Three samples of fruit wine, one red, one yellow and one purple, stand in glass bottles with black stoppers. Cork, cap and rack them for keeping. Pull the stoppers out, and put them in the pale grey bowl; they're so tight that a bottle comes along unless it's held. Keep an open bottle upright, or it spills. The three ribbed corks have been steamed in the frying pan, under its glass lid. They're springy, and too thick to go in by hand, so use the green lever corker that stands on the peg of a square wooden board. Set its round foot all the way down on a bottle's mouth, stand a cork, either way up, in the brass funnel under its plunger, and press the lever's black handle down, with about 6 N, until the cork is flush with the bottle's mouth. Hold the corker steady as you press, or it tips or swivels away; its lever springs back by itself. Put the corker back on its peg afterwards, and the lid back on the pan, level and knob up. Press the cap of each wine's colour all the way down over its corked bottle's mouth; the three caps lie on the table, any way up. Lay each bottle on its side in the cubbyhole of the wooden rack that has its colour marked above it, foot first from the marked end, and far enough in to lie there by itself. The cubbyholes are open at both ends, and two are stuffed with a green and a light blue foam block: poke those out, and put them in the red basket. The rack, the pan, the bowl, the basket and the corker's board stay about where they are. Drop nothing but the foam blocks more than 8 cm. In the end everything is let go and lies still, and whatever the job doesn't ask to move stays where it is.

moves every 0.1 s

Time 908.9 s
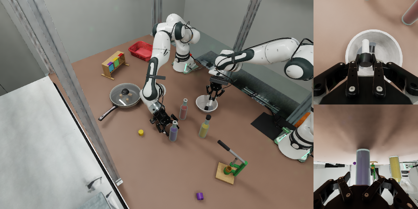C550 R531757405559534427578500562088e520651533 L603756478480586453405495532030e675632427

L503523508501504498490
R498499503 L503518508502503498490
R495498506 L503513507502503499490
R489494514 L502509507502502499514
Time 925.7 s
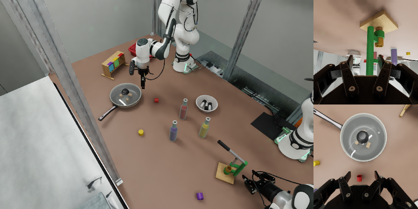C550 R473741500497600498504502600084e541611578 L620743338470554579407504462061e678623362

R411499493501525497500 L490502503504500506500
R417499492501523497500 L492498500503499506500
R430503491501519497500 L494497497503499506500
R440506490500516497500 L494497497503499506500
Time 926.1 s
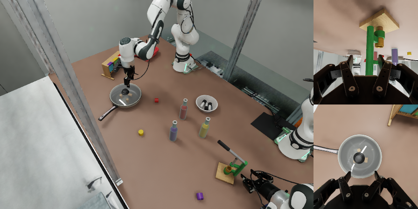C550 R450740502498600500528500596084e530616572 L619743339470553579407504463061e677623362

R456513489500511498500 L494497497503499506500
R469517489500508498500 L494498497503499506500
R482518488499504498500 L496500497502499504500
R490517488 L498502497
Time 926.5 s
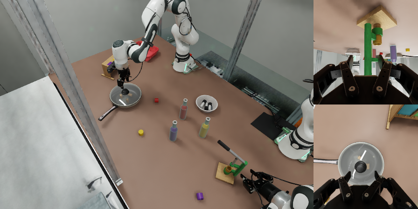C550 R441745503499600502536499593084e524620568 L618742338467550580408500462061e677624361

R494511489 L499503499
R494505489 L499502500
R494502489
R494500488
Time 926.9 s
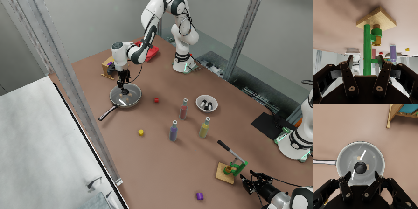C550 R441747503500600502537498593084e522621567 L618743338467550580407500462061e676625360

R494501489
R495501489
R496502490
R497503491
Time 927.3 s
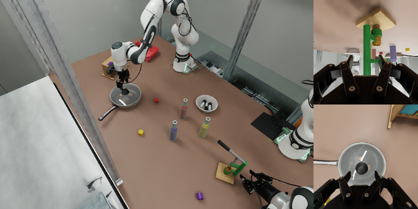C550 R440746501499600502537499593084e522622566 L618743338467550580407500462061e676625360

R499502493
R500501495
R501500497
R502499499
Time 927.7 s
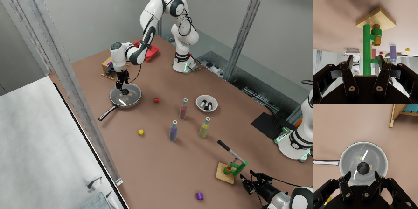C550 R440747500500600500537500593084e521622565 L618743338467550580407500462061e676625360

hold
R501499501
R501499502
R501499502
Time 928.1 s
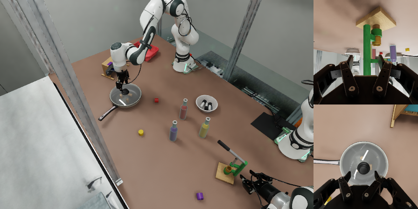C550 R440747500500600500536500593084e521622565 L618743338467550580408500462061e676625360

R501499502
R502499501
R502499501
R502499501
R502499501
R501499501
R501499502
R501499502
R501499502
R502499501
R502499501
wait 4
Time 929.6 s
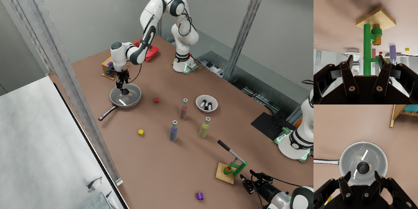C550 R440747500500600500536500593084e521622566 L618743338467550580408500462061e676624360

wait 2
R500504500 L498502502
R500507500 L497504505
R500515499 L493508511
R500522499 L490511516
R499527498 L488513519
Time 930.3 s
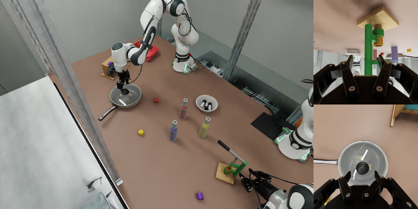C550 R441749500500600500536500593084e521622566 L618744341469551580407501463061e675624361

R498531498 L485513520
R497527497 L486511517
R496523496 L488509512501498502500
R496515496 L490505506501498502500
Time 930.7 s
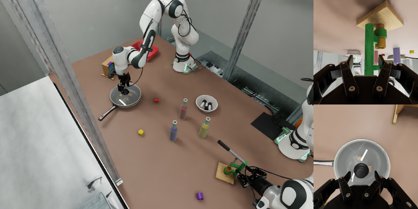C550 R441755501500600500536500593084e519624564 L616747346470551581407502464061e674624363

R496509496 L492503502501498502500
R496506496 L492503500500498502500
R496505496 L492503500500497502500
R496505496 L492503500500498502500
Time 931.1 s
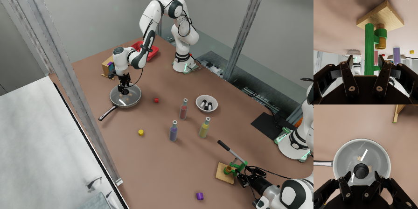C550 R441756501500600500536500593084e519624564 L616747346469551580407502463061e674624363

R496505496 L492502500501498502500
R496505496501500500460 L494502500501498502460
R496503496501500500460 L496502499500499502460
R497502497501500500460 L499502498500499501460
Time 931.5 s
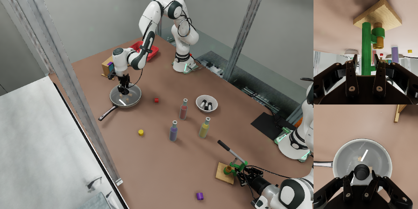C550 R440757500500600500536500593060e518625563 L614748347467550580408501462033e674624363

R498500498501500500460 L500501498500500501460
R501500501501500500460 L501501498500500501475
R502502503501501499460 L501501498500500501480
R502501503501501499460 L501501498500500501480
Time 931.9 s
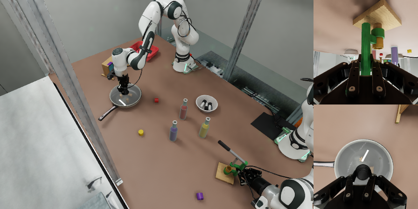C550 R440757499500600499536501593048e518626563 L614748347467550580408500462021e674625363

R502501503501501499460 L501500499500500501480
R502501503 L500500499
R502501503
R502501503
R503501503
R503501503
R503501503
R503501503
R502501503
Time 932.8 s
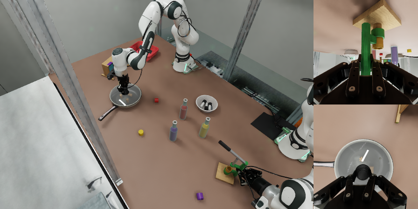C550 R440757499500600499536501593048e518626563 L614748347466550580408500462021e674625362

R502501503
R502501503
R502500503 L500498500
R501498503 L500496500
R501492503 L500491500
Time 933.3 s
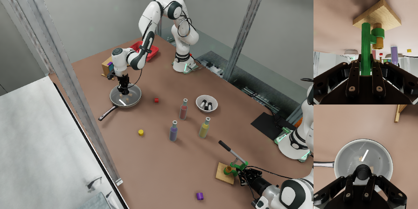C550 R440757499501600500537500593048e518626563 L614748347466550580408500461021e674624362

R501486503 L500486500
R500476502 L500478500
R500465502 L500470500
R498454506 L500460500
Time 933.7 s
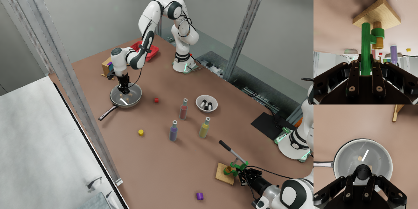C550 R441755501503600502538497593048e518625563 L613746346466550580408499461021e676624363

R496443510498501503490 L501452502
R495440527498504504490 L497449508
R496440543497507504490 L494449514
R501451569497510504490 L482453527501500497490
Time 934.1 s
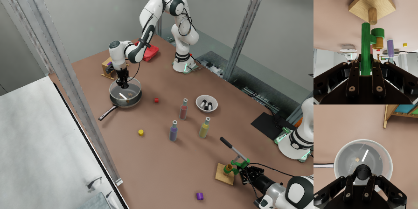C550 R439745508504600503542496591048e522621568 L610735345463549579409497459021e682619365

R506462588497512504490 L472457539500500496490
R515476601497513504490 L459460554500498496490
R522485605496513504490 L449460565500497497490
R527495599496512506490 L443458575500495498490
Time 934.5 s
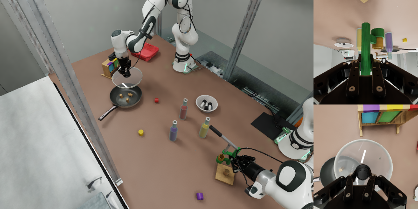C550 R442743537506600504556493582048e530614579 L597725357463550578409499458021e687615370

R531502592496511507490 L444456580500494498490
R531509576496509507490 L448454583500494498490
R529513565497507507490 L453453584501494498490
R521516547497505508490 L458453586501494499490
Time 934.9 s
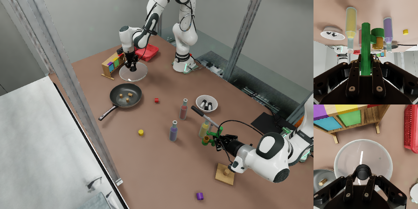C550 R452750562507600502568494573048e536610588 L579715380460551576411500454021e692612377

R514517533498503508490 L462455588501494499490
R506515518498500508490 L467457591501494499490
R500514509498498508490 L471458593501494499490
R494512502498497507490 L476460594501494499490
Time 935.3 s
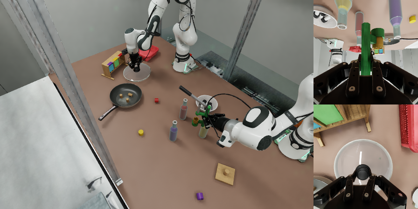C550 R457758569506600502571494570048e535610589 L567705407456551574414500449021e696611383

R490511500498497507490 L479461594501494499490
R488508498498497506490 L482464592501494499490
R488506497498497506490 L484467589501494499490
R488503496497497506490 L487474580501494499490
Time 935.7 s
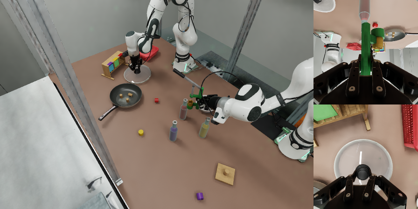C550 R457764570506600503571494570048e532612587 L562698433453552571417501444021e698610388

R488500495497496506490 L489481573501494500490
R488498494497496506490 L491491557501495500490
R489499494497496506490 L492500546501496500490
R490501494497497506490 L491507531501497500490
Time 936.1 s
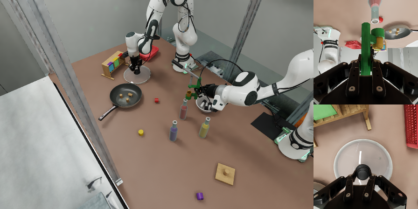C550 R457766570505600502571495570048e530612586 L562697449450552569420502441021e697610392

R490502495498497505490 L490511521
R492502495498496505490 L490512514
R493502495498496504490 L491512510
R493502495498496504490 L492509510
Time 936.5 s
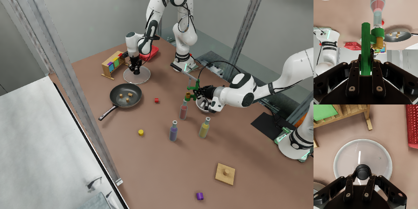C550 R456766570504600501571496570048e529613586 L561704451450552569420504440021e693611393

R494501496498497504490 L492507510
R494501496499497504490 L492502510
R494501496499497504490 L492499510
R494501496499496504490 L493495510
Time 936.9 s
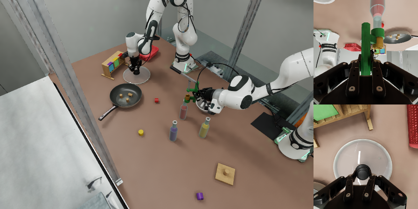C550 R455766570503600501571497570048e529613585 L561707451450552569421504439021e691612394

R495500497499497504490 L493493509
R497499498499498503490 L494493509
R498499499 L494493509
L494493509
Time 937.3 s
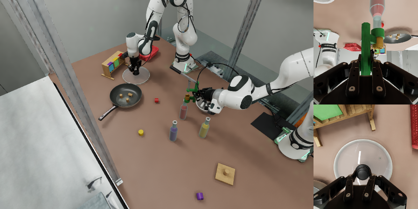C550 R454767569501600501569499572048e529613585 L561707451450552569421503439021e691612394

L494493509
L494493509
L496495507
L498497504
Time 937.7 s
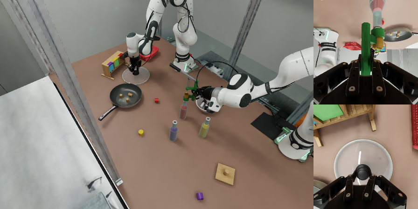C550 R454767569500600501569499572048e529613585 L559706454449551569420502440021e691612395

hold
hold
hold
hold
R501499501500500500529 L501502499
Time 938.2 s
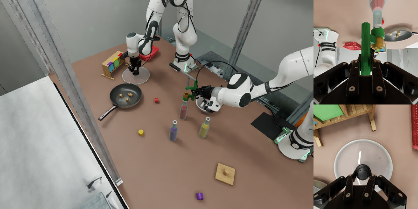C550 R454767569500600501569499572048e529613585 L559706454449551569420502440021e690612395

R501499501500500500529 L501504499
R501499501500500500529 L501506499
R501499501500500500521 L501507499
R502494501500500499509 L501505499
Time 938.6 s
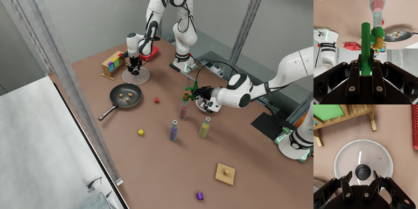C550 R454767569500600501569500572076e529613585 L559707454449551569420502439021e690613395

R501489501 L501503499
R501478500
R501467498
R501460488500498501480
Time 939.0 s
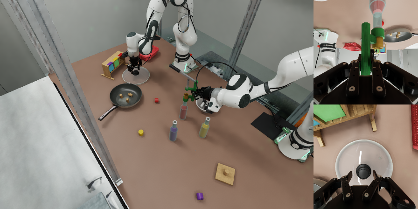C550 R454764568499600500569501573076e531612586 L559707454449551569420502440021e690613395

R500456480501496502480
R500462461503493504481
R500470445504490504500
R499477427506488506500
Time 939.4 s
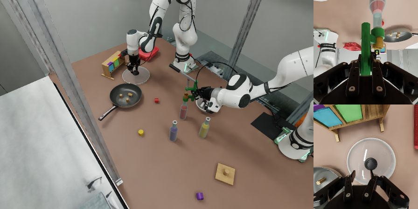C550 R453756556494600499562504578056e537610587 L559707454449551569420502440021e690613395

R497481417507486506500
R495484413508486507500
R491487413508485507500
R488495420509486507500
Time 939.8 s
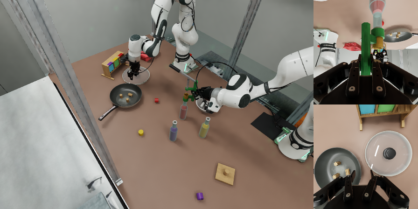C550 R454750529486599501548506588056e537611581 L559707454449551569420502440021e690613395

R486501426510487507500 L501501499
R485511439510489507500 L501502499
R485517450510490507500 L501504499
R485525466509493506500 L501507500
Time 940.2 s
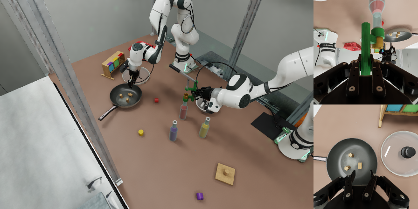C550 R453753510480598504535504594056e531615572 L559708454449551569420502439021e689613395

R485529478507495505500 L502510500
R484531489506498504500 L501514500
R483531495504499504500 L501516500
R483528499503501504500 L501516501
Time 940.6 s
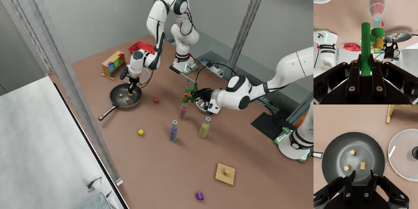C550 R452763506479598506531501595056e525620565 L559711454448551569421501439021e688613395

R483525501503501504500 L501515501
R485520501503501504500 L500511500
R486516500503501505500 L500509500
R487511499503501505500 L500505500
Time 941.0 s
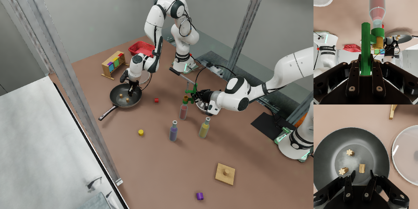C550 R451771506479598506531501595056e521624562 L559713454448551569421501439021e687614396

R487509499503501504500 L500504500
R488505499503501504500 L500504500
R488503500502501504500 L500504500
R488501500502501504500 L500504500
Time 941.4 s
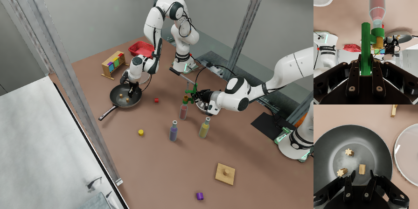C550 R451773506479598506531501595056e520626560 L559713454448551569420501439021e687614396

R489499501503501504500 L500504500
R489498501503501504500 L500504500
R489497501503501504500 L500504500
R489497501503501504500 L500504500
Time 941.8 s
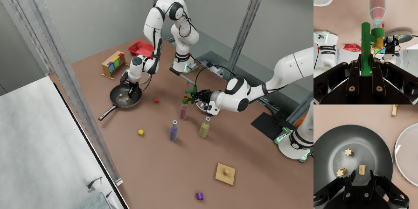C550 R450774506479598506531501595056e519626560 L559713454449551569420502440021e687614396

R490497501503501504500 L500504500
R491498501503501504500 L500504500
R495499501502501502500 L500504500
R498500501 L500504500
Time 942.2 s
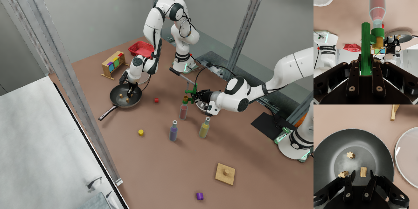C550 R448773506476597508531500595056e520626559 L559713454449551569420502440021e687614396

L500504500
L500504500
L500504500
L501504500
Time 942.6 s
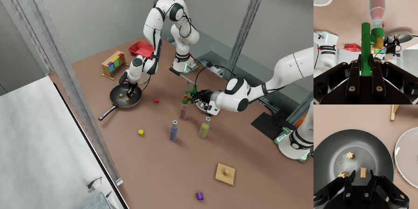C550 R448773506476597509532500595056e520626559 L559713454449551569420502440021e687614396

L501504500
R501499501500500500460 L501504500
R501499501500500500460 L501504500
R501499501500500500460 L501504500
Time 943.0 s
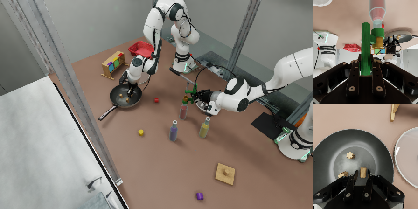C550 R448773506476597509532499595032e520626559 L559713454449551569420502440021e687614396

R501499500500500500462 L501504500
R501499500500500500476 L501504500
R501499501500500500485 L501504500
R501499501500500500485 L501504500
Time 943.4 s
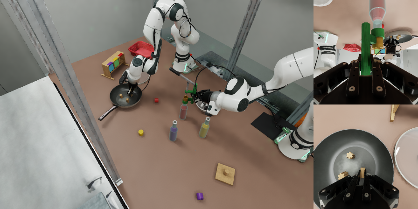C550 R448773506476597509532499595016e520626559 L559713454449551569420502440021e687614396

R501499500500500500485 L501504500
L501504500
L501504500
L501504500
L501504500
R501496500 L501504500
R501493501 L501504500
R501485500 L501504500
R501477500 L501504500
R501466500 L501504500
R503460499 L501504500
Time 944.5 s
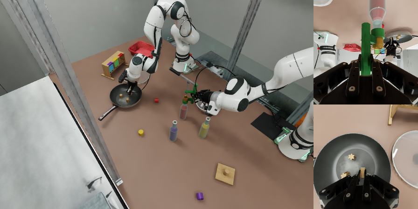C550 R447768506474596510532499595016e522624561 L559713454449551569420502440021e687614396

R505454498497500496490 L501504500
R509451497495500494490 L501504500
R515447493491501489490 L501504500
R519444489489502486490 L501504500
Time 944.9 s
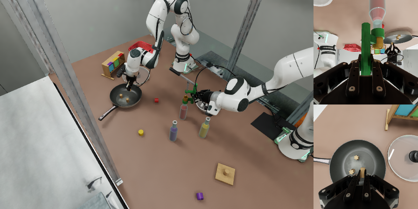C550 R448754504479598507534501594016e527619567 L559713454449551569420502440021e687614396

R528443480485503481490 L501504500
R534441471482503478490 L501504500
R543445459479504475490 L501504500
R549449450477505472490 L501504500
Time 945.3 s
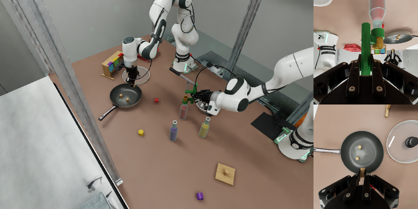C550 R459737497501600492541507591016e534614574 L559713454449551569420502440021e687614396

R558458444476506469490 L501504500
R563465440475506468490 L501504500
R567472440475506467490 L501504500
R569476441475506466490 L501504500
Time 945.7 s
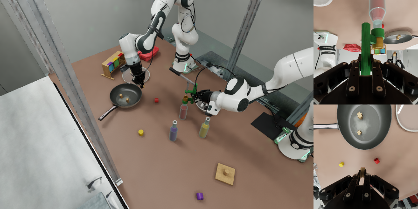C550 R480727481531590470551511585016e536613575 L559713454449551569420502440021e687614396

R571478444475506465490 L501504500
R571480446476507465490 L501504501
R569483452477507466490 L501503501
R568485458479506467490 L501503501
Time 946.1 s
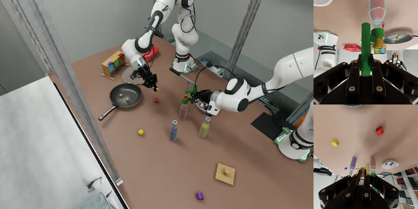C550 R505720467558565452559507581016e535613574 L559713454449551569420502440021e687614396

R562485465480506470490 L501503500
R555483470482506473490 L501503500
R545484475484506477490 L501503500
R537484479486506481490 L501503501
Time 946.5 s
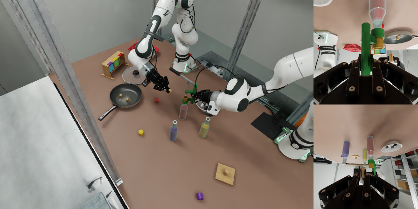C550 R525716460573540444561500579016e534614572 L559713454449551569420502440021e687614396

R529489482488506486490 L501503500
R523493484490506490490 L501503500
R520498485492505494490 L501503500
R519502485494505497490 L501503501
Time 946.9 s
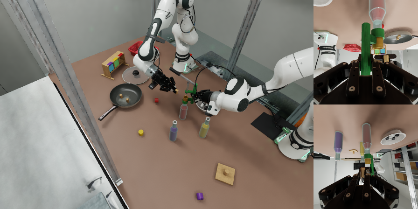C550 R535714457576529442562497579016e534615571 L559713454449551569420502440021e687614396

R517504485495505499490 L501503501
R515506485495506500490 L501503500
R508506486496506501490 L501503500
R503507488496507502490 L501503500
